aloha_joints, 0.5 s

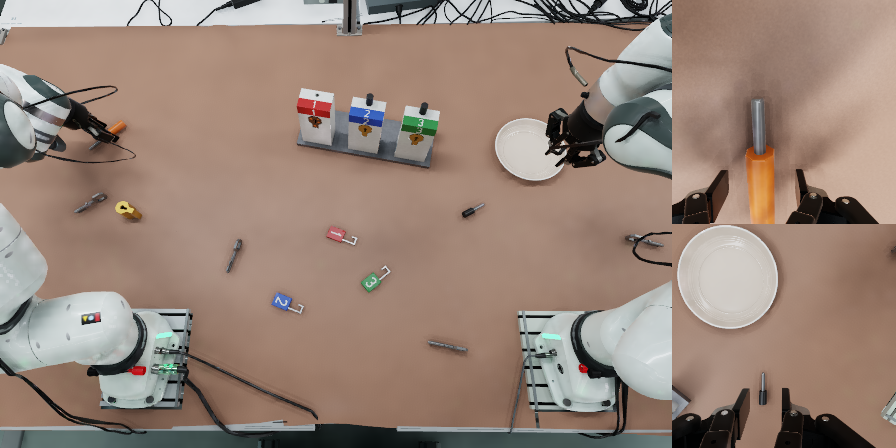R joints 41 -32 -25 -148 -15 118 87, 370 -431 263, -1 0 -100, -87 -49 1, 30. L joints 12 35 9 -114 -42 148 -81, 593 724 15, 18 -18 -97, 70 72 0, 60. Camera -43 32 1043, 32 2 -95, 0 -100 -2
[0.218, 0.603, 0.165, -1.981, -0.741, 2.580, -1.406, 0.68, 0.713, -0.564, -0.433, -2.584, -0.262, 2.060, 1.519, 0.34]

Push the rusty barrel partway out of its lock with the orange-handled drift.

[0.216, 0.601, 0.165, -1.982, -0.741, 2.580, -1.406, 0.22, 0.713, -0.563, -0.433, -2.583, -0.262, 2.060, 1.519, 0.35]
